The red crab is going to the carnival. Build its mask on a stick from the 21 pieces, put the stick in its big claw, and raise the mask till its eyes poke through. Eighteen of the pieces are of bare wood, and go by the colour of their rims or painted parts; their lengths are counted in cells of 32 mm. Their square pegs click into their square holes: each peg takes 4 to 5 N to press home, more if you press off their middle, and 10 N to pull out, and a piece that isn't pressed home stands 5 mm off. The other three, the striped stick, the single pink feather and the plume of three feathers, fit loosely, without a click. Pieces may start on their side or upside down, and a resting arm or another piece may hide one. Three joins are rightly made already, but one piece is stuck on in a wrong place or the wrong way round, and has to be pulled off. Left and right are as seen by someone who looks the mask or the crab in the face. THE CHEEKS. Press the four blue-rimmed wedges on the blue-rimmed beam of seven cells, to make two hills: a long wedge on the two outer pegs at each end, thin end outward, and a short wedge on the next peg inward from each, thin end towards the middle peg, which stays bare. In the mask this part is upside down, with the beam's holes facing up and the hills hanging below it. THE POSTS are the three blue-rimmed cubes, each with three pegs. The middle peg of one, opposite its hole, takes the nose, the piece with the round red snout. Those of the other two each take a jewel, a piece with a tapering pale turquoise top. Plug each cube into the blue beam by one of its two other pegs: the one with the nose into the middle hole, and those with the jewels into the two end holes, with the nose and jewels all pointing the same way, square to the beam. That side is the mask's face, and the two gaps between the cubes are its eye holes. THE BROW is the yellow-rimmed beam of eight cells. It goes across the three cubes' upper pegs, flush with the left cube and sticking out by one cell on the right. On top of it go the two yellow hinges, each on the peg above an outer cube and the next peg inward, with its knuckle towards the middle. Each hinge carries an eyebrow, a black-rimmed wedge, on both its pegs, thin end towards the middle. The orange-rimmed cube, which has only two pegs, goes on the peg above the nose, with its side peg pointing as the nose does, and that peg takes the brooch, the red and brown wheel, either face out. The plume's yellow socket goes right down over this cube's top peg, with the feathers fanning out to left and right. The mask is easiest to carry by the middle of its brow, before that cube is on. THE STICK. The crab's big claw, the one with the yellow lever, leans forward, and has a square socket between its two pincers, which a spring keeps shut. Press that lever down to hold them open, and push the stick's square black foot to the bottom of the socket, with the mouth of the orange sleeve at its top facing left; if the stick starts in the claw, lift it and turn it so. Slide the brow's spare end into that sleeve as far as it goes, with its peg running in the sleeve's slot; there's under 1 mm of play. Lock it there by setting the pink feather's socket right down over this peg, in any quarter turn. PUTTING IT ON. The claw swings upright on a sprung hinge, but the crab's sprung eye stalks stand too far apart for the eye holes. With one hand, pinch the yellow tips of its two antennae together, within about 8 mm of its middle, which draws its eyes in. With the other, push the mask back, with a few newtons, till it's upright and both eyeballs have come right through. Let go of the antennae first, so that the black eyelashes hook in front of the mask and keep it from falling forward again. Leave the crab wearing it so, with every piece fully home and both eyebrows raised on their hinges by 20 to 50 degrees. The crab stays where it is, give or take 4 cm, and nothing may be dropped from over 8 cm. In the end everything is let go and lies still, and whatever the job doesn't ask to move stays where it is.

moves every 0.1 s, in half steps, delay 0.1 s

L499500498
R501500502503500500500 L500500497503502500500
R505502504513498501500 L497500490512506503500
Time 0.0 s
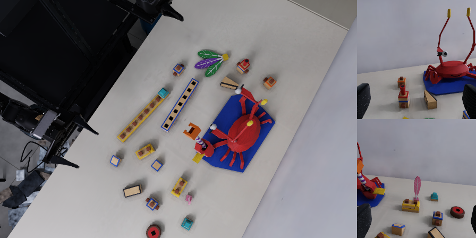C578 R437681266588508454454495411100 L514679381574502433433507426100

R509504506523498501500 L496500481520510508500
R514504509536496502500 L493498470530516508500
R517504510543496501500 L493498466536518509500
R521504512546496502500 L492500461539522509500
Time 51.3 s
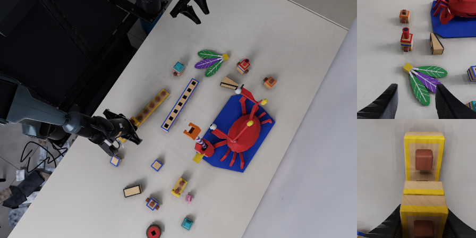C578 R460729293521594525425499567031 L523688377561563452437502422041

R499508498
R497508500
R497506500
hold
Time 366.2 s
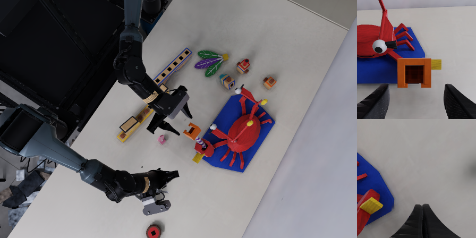C578 R496713247551585510417552481000 L506689285560566454440499420059

R534490544537526490500 L512498496
R532492544539526492500 L512498499
R532490541539526492500 L512498499
R532488541539526492500 L512498499
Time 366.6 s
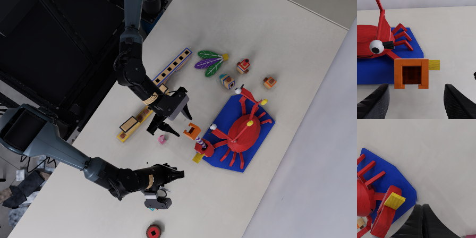C578 R501712252557581516418557502000 L506689284560565454440499420059

R532486541539526492500 L512498499
R531486539539524492500 L512498499
R521490529528518495500 L512498499
R516492526525516497500 L512498499
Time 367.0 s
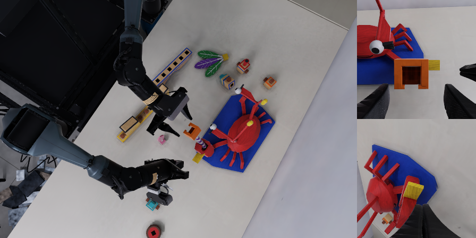C578 R506709257563574523423558526000 L507689284560565454440499420059

R514494522523514498500 L510500500
R514496522523512498500 L506500501
R510498520519510499500
R510496520519510499500
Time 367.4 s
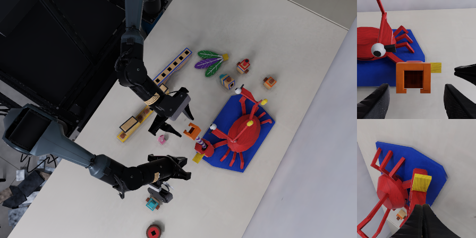C578 R508708260566571526426555538000 L508688284561565454441499420059

R511496519519510499500
R511496519519510499500
R508498519516508498500
R506498515512506499500
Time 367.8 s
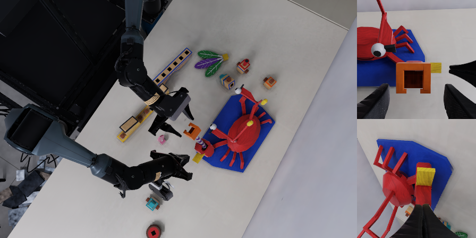C578 R510707261568568527429552547000 L508689284561565454441499419059

R501500512507502500500
R500502510
R499504508
R499504508
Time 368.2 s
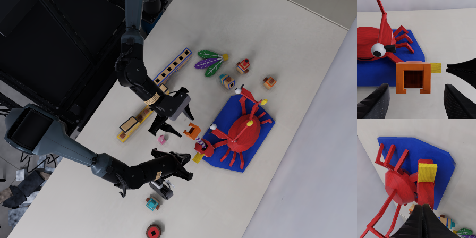C578 R511707262569567528430551550000 L508688284561565454441499419059

R499504508
R499502508
R499502508
R497502507
R497502507
R497502507
R499502506
R499502506
R499502506
R498502504
R498502504
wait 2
L506506498
L514512495
L520518490499498498500
L522520486
L518518484494502499500
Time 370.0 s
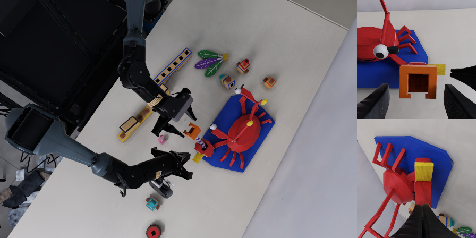C578 R511707263569566529430550551000 L510691284562565456442500419059

L512510486
L511508487
L509512489
L509514489
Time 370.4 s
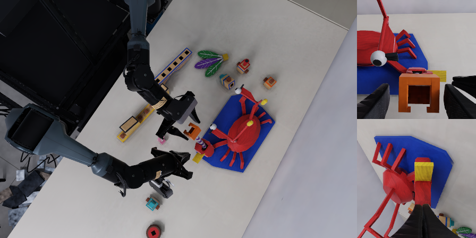C578 R511707263569566529430551550000 L513692282562563454442499419059

L509510489497502500500
L506506488
L505504489
L501504492
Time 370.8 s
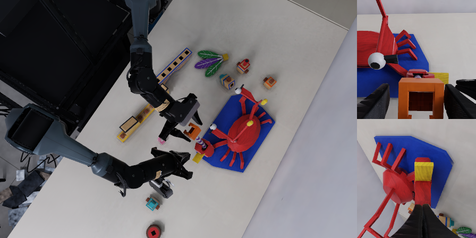C578 R511707263569566529430551550000 L515694281563563454442498419059

L498502494
L498500494500502500460
L496498495500502500460
L498498497500502500460
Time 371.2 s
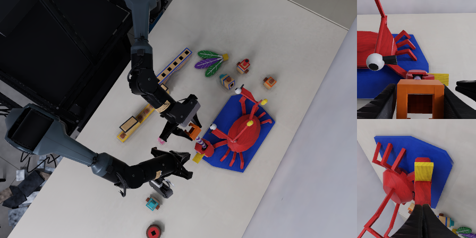C578 R511707263569566529430551550000 L515695280562563454441498419040

L499498498500502500461
L499498498500502500461
L499500498500500500461
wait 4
R504506502
R508510504503500500500
R508510504
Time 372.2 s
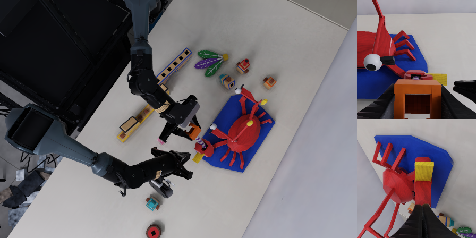C578 R511707264569566530430551550000 L515695280563563454442498419040

R508514501
R512512499
R513514498
R515512497
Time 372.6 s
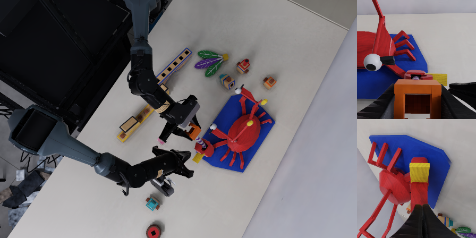C578 R511709265568566531429549551000 L515695280563563454442498419040

R514510492
R513506491
R510502490
R509500491
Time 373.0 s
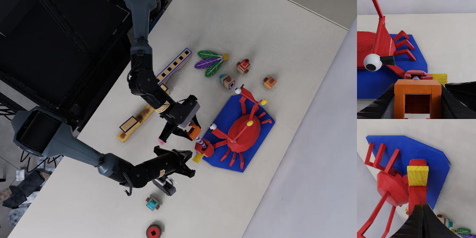C578 R513711265568566531429549551000 L515695280563563454442498419040

R509500491
R509500491
R506500491
R506500491
R506500491
R506500491
R506500491
R506500491
R504500495
hold
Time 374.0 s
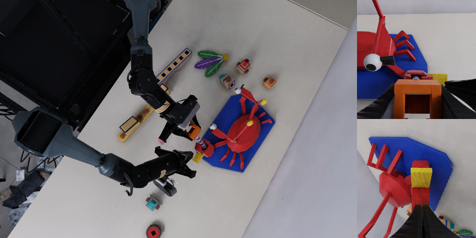C578 R513711264568566530430550551000 L515695280563563454442498419040

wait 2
R503504498
R504506499
R510512500
R516518501
R518522497
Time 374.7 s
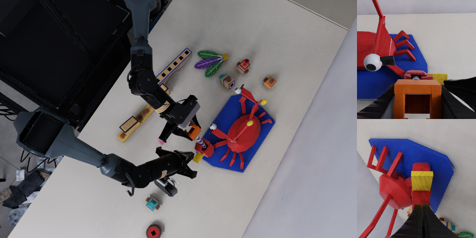C578 R515713264569566530430549551000 L515695280563563454442498419040

R515522494
R510522490497500500500
R509520489
R509520489
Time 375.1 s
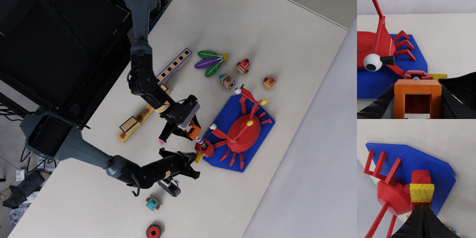C578 R517716263568567530430550551000 L515695280563563454442498419040

R510518490
R507514493
R507512493
R507514493
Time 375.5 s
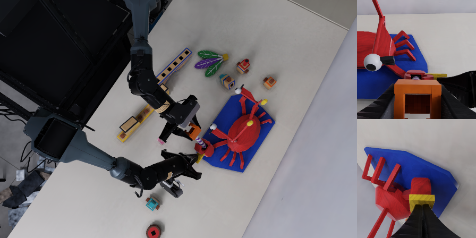C578 R518719263568567530429550550000 L515695280563563454442498419040

R507514493
R507514493
R505512494
R504508495
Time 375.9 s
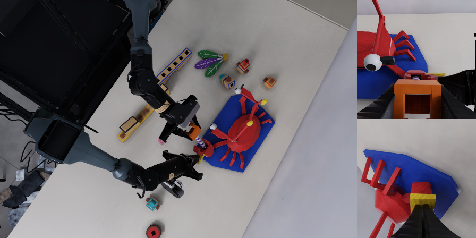C578 R519721262569566530429550550000 L515695280563563454442498419040

R501506494
R499504496
R499504496
R499504496
R499504496
R499504496
R499504496
R499504496
R499504496
R500504497
R500502497
hold
L498496504
L496492508
L491488509
L490486510501500502490
L485480511
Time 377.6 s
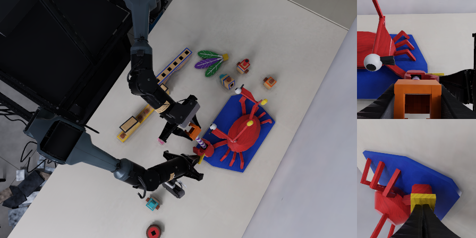C578 R520722262569566530429550550000 L515695280563563454442498419040

L484474512
L481468514
L477460516
L474454519
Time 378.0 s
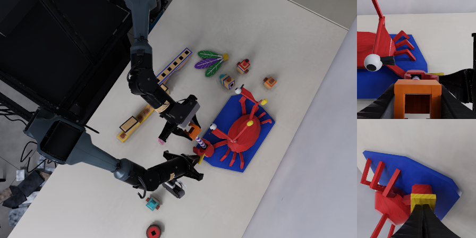C578 R520722262569566530429550550000 L515694280562563454441499419040

L472450520
L476456518
L479462515
L478466514
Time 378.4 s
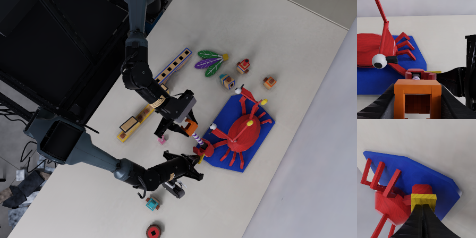C578 R520722262569566530430550550000 L512688282562563454442499419040

L478466511
L477466509
L476466508
L479470505
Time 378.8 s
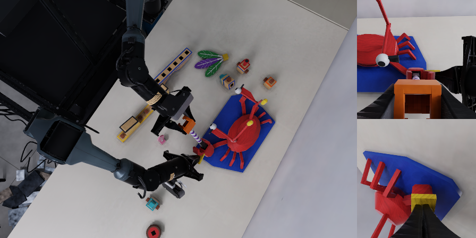C578 R520722262569566530430550550000 L510685284563563455442499418040

L482474503
L487480502
L490482503
L490484503
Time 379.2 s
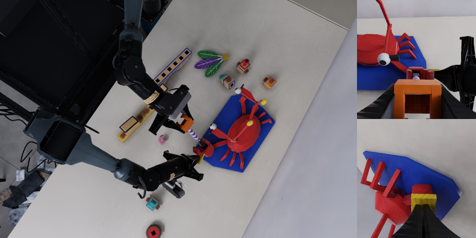C578 R520722262569566530430550550000 L509683284563563455443500418040

L490484503
L490484503
L490484503
L493488500
L496494501
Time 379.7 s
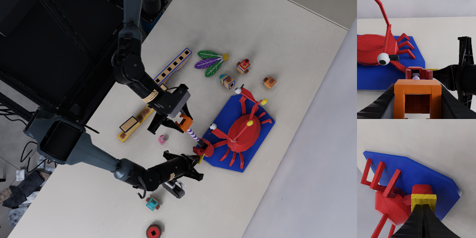C578 R520722262569566530430550550000 L508682284563563455442499418040

hold
hold
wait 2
L499500498501502502490
L499500498503504500490
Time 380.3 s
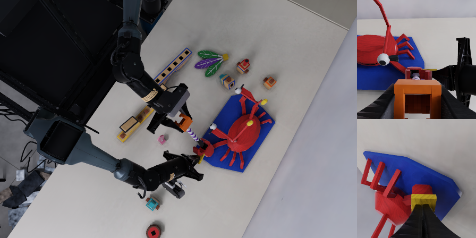C578 R520722262569566530430550550000 L507681284562563454442498419040

L500500497506512495490
L501498494510518493490
L503498493513528488490
L504502492518536487490
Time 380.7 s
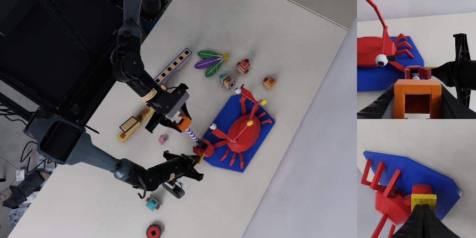C578 R520722262569566530430550550000 L506681284560564452435504424040

L504504492519540486490
L505504494519540486490
L504504495518542484490
L504504495518542484490
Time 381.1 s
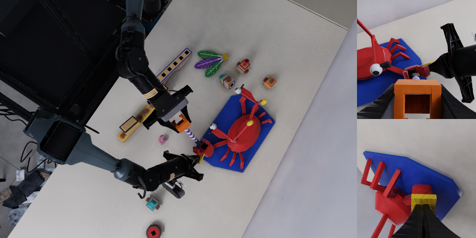C578 R520722262569566530430550550000 L506681283554565447422516440040

L504506495517542486490
L504504495517542486490
L502504496517542486490
L502504496518542484490
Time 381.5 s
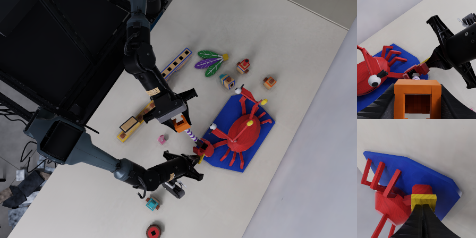C578 R520722262569566530430550550000 L506681283546567442412528462040

L502504496518542484490
L502504496518542484490
L501502494517540486490
L503498493515540487490
